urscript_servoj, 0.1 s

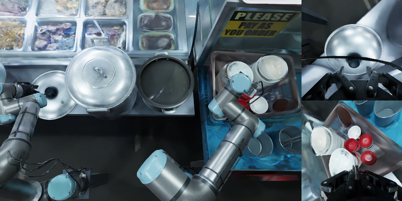R joints 47 -97 110 -129 -88 -95, 491 -565 269, 34 -27 -90, -71 55 -44, 5. L joints 108 -75 114 -142 -111 56, 533 512 76, 32 -27 -91, 64 77 0, 80. Camera 81 -122 1308, 30 -1 -95, -2 -100 1
servoj([0.8192, -1.6877, 1.9149, -2.2501, -1.5360, -1.6503]) # right
rq_move(241) # right
servoj([1.8817, -1.3046, 1.9822, -2.4867, -1.9348, 0.9687]) # left
rq_move(23) # left

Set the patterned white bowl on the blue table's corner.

servoj([0.5582, -1.9316, 2.0588, -2.1164, -1.3506, -2.0409]) # right
rq_move(255) # right
rq_move(22) # left
